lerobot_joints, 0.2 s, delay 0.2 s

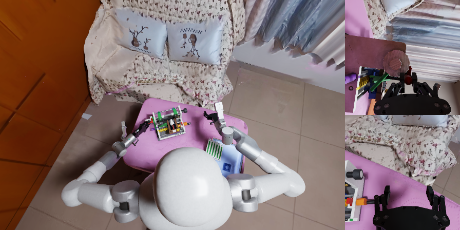R joints 15 64 -38 -125 80 25 -45, 467 -236 228, 82 10 -57, 13 -99 2, 69. L joints -25 63 71 -86 -144 19 -36, 447 184 161, 67 -74 -7, 14 3 99, 14. Camera 46 33 1262, 37 -1 -93, -7 -100 -2
{"right_j1.pos": 14.6, "right_j2.pos": 64.4, "right_j3.pos": -38.5, "right_j4.pos": -125.0, "right_j5.pos": 79.5, "right_j6.pos": 25.5, "right_j7.pos": -44.6, "right_grip.pos": 100, "left_j1.pos": -24.9, "left_j2.pos": 62.8, "left_j3.pos": 70.6, "left_j4.pos": -85.8, "left_j5.pos": -144.3, "left_j6.pos": 18.6, "left_j7.pos": -36.2, "left_grip.pos": 20}

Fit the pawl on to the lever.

{"right_j1.pos": 14.6, "right_j2.pos": 64.4, "right_j3.pos": -38.5, "right_j4.pos": -125.0, "right_j5.pos": 79.5, "right_j6.pos": 25.5, "right_j7.pos": -44.6, "right_grip.pos": 99, "left_j1.pos": -22.1, "left_j2.pos": 62.9, "left_j3.pos": 65.8, "left_j4.pos": -86.8, "left_j5.pos": -145.0, "left_j6.pos": 21.1, "left_j7.pos": -32.5, "left_grip.pos": 38}
